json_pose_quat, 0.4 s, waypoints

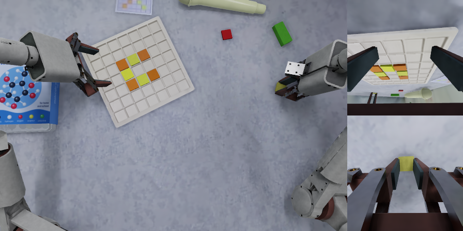R 408 -338 15, 1 0 -100, 93 -38 0, 22. L 476 121 6, 15 -45 -88, 95 33 0, 78. Camera 286 -12 587, 11 -7 -99, -5 -100 6
{"right": {"position": [0.408, -0.338, 0.015], "rotation": [0.000, -0.830, -0.558, -0.004], "gripper": 0.022}, "left": {"position": [0.476, 0.121, 0.006], "rotation": [0.200, 0.563, 0.789, -0.143], "gripper": 0.078}}

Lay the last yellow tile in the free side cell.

{"right": {"position": [0.406, -0.337, 0.019], "rotation": [0.003, -0.830, -0.558, -0.002], "gripper": 0.020}, "left": {"position": [0.474, 0.122, 0.004], "rotation": [0.196, 0.563, 0.790, -0.141]}}
